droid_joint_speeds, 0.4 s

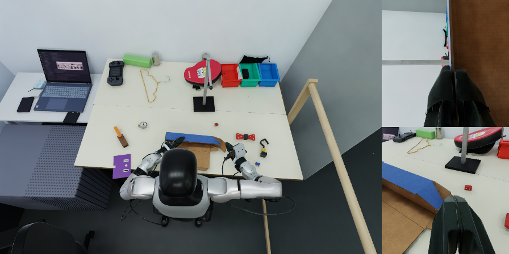R joints 6 -97 56 -20 69 -51 3, 255 -207 135, 86 48 -19, 48 -88 -2, 0. L joints -5 34 -28 -12 59 -19 0, 295 13 103, 65 -76 -2, -4 -1 -100, 2. Camera -186 -34 1072, 49 1 -87, 3 -100 1

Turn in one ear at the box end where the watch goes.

[-0.07, 0.15, -0.01, 0.10, -0.04, 0.11, 0.01, 1.00, 0.22, -0.13, -0.03, -0.21, 0.22, 0.30, -0.08, 1.00]
